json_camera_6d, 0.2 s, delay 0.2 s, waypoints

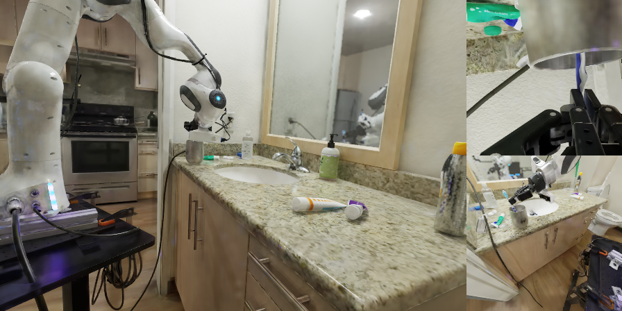R -186 -107 1172, -38 28 88, -92 -12 -36, 8. Camera 214, 5 -99 -14
{"arm": {"position": [-0.186, -0.107, 1.172], "rotation": [-0.004, 0.952, -0.306, -0.924, -0.121, -0.363], "gripper": 0.008}}

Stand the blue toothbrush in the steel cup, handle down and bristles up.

{"arm": {"position": [-0.186, -0.107, 1.172], "rotation": [-0.003, 0.952, -0.306, -0.924, -0.119, -0.363], "gripper": 0.026}}
